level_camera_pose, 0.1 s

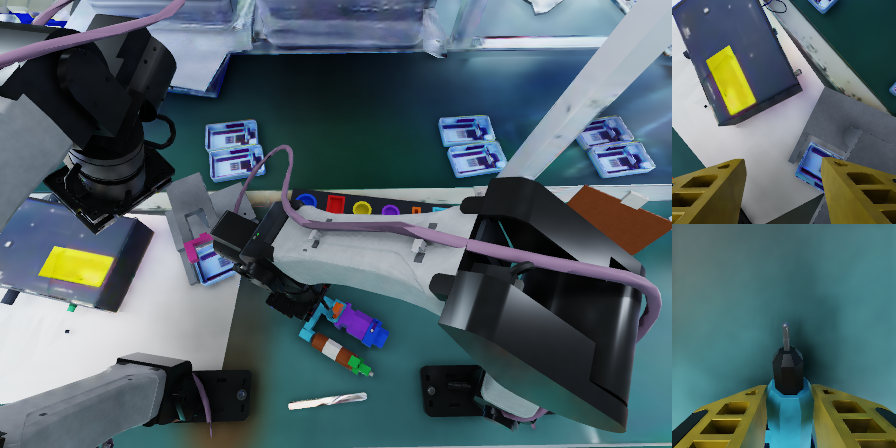R -42 569 124, 6 100 -1, 50 -2 87, 26. L -273 379 204, -47 88 13, 58 20 79, 46. Camera 590, 0 91 41, 100 0 0
R489642281506600499550498587026 L432595301453588513558520579046

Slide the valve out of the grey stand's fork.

R489641281506600498550499587007
